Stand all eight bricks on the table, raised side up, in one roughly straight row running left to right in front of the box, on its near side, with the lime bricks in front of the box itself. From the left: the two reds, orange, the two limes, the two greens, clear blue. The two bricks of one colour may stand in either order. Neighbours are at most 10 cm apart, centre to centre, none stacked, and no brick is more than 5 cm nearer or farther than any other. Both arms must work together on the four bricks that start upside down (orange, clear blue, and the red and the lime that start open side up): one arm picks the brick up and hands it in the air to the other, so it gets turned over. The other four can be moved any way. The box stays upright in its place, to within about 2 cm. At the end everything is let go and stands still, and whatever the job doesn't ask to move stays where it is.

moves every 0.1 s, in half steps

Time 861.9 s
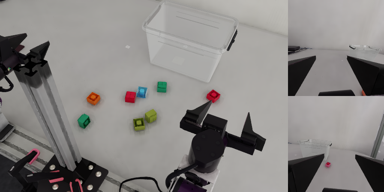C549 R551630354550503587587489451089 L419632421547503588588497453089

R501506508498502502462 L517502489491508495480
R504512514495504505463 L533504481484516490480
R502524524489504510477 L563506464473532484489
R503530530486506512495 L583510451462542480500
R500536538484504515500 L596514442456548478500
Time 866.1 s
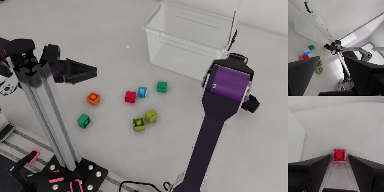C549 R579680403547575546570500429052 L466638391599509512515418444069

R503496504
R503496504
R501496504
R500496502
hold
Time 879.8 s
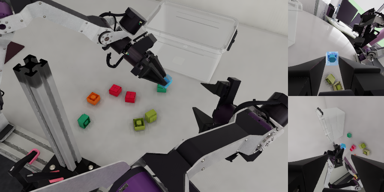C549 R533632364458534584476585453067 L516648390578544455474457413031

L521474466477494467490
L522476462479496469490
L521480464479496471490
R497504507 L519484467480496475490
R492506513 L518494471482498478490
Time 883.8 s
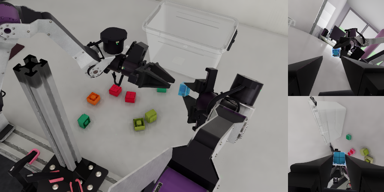C549 R528641377459542581490586450031 L517642383591512460470452417052

R567524463492490449490 L414544493537472533500
R577538464488488439490 L417554476539472532500
R586550464486488435490 L424564455538476535500
R586558464484486434490 L427570449538476537500
R583562463483486432490 L436564451535478533500
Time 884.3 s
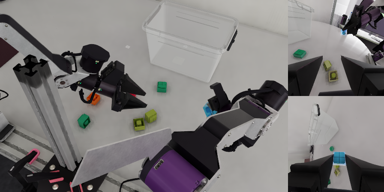C549 R547652368482568571547569446031 L499659380588548498508482402052

R581562463483484432490 L442558452531482530500
R580564465485484431490 L456546462523490521500
R576572466485484431490 L469536468514496514500
R563578474486486435490 L483520484507498507500
R552584484485486440490 L492508489
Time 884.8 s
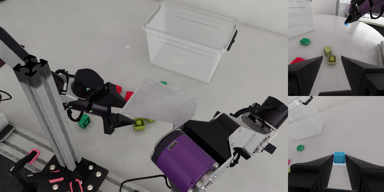C549 R568667362521575563585518451031 L491667374581558514517499402052

R527576494487488457490 L495504497
R504568501490492477490 L498502498
R499550504495496491490
R497536505
R496520503
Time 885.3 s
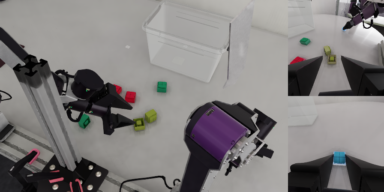C549 R571678363531574560589501454031 L491667374580558514517499402052

R498508500
hold
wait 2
R500500500500498498516 L506514501
R500500500500498498516 L512528502
R497486494500500498513 L521548503
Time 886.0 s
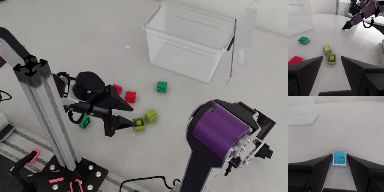C549 R571679362530574560589501454045 L492670374580558514517499401052

R494472489 L527560506
R491446483 L525554506
R493428481 L519542507
R498428486 L513520504
R503438491505500495500 L509506503
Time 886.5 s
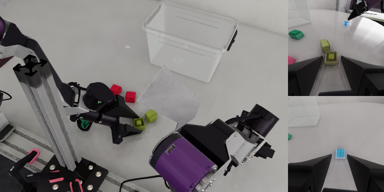C549 R567669358529576558589501454045 L496679374579559514517499401052

R504462497 L507498503
R504480499 L507496503
R502492500 L507496503
R502496500 L507496503
R502496500 L505498503
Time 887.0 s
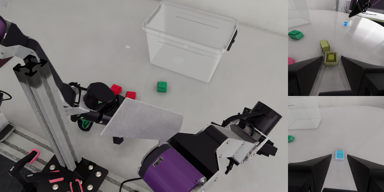C549 R568666357530575559589500454045 L497679374580559513517499401052

R502496500
hold
hold
hold
hold
hold
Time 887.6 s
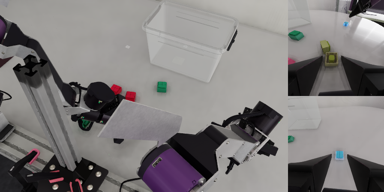C549 R568666357530574559589500454045 L497679374580558513517499401052

R500500500500500500522 L500500500500500500460
R500500500500500500522 L502500502500500500460
R500500500500500500511 L502500502500500500463
L500500502500500502470
L492486499494500503470
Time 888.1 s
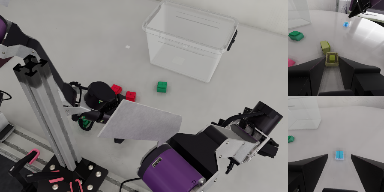C549 R568666357530574559589500454067 L497679374580559513517499401031

L485468496490498502470
L482454501463488508490
L482442503437480510490
L495428521429474509490
L506422527427472509490
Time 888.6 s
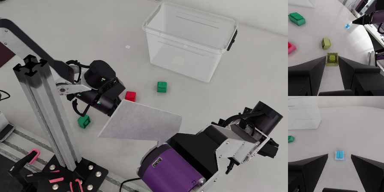C549 R568666357530574559589500454067 L492670373571570492532457416031

R477490508505498503500 L512428537427472511490
R456480517509498509500 L514434540427474511490
R416462531521496517500 L517442544425472514490
R389450542528492524500 L519448546425472514490
R371442544530488526500 L519456546426474516490
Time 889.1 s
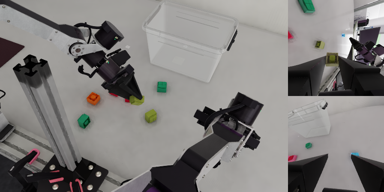C549 R552657364520568570587521456067 L496654380569561460553421471031

R369440545532490525500 L520462548424474518490
R373444544532488521500 L522462547424474518490
R377448541530488522500 L521464545426474518490
R381450539530488522500 L519468542431478515490
R380450537530488522500 L516472538435480514490
